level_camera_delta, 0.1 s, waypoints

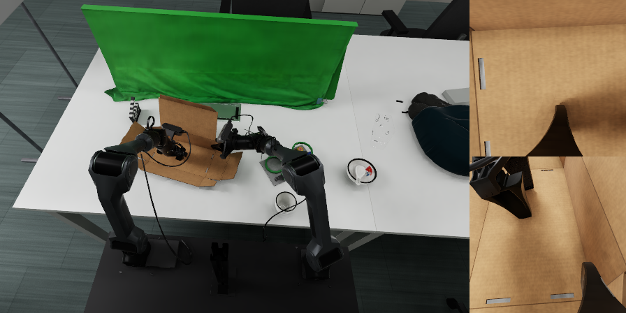R -60 872 598, -79 53 30, 35 -1 94, 25. L -232 918 575, 10 95 28, 94 0 -35, 60. Camera 934, 2 85 52, 100 -2 0

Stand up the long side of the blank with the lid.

R489499498500499501499 L503516487493502501500
